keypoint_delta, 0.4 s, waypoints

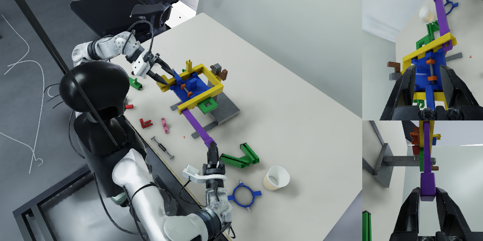R 97 621 288, -1 -1 100, 1 -100 -1, 18. L -40 539 487, 77 52 -37, -62 72 -30, 31. Camera 824, 0 85 52, 100 0 0

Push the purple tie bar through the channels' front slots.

R493499513500481500499517500 L500500500497503498503496501
